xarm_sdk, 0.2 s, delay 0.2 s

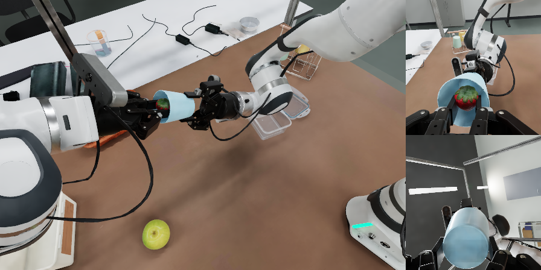R 489 -171 357, 6 87 49, -18 50 -85, 62. L 489 -109 393, 9 -86 -51, -100 -7 -4, 28. Camera 168 -5 773, 46 -31 -83, -57 -82 -1
right.set_servo_cartesian([488.9, -171.3, 357.3, -59.9, 11.0, 2.1])
right.set_gripper_position(595)
left.set_servo_cartesian([489.3, -108.6, 393.1, -175.2, -59.3, -90.0])
left.set_gripper_position(272)

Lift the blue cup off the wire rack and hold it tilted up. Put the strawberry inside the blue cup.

right.set_servo_cartesian([490.1, -171.1, 356.9, -59.8, 11.1, 2.2])
right.set_gripper_position(207)
left.set_servo_cartesian([497.1, -121.3, 386.7, -173.6, -60.1, -90.9])
left.set_gripper_position(416)
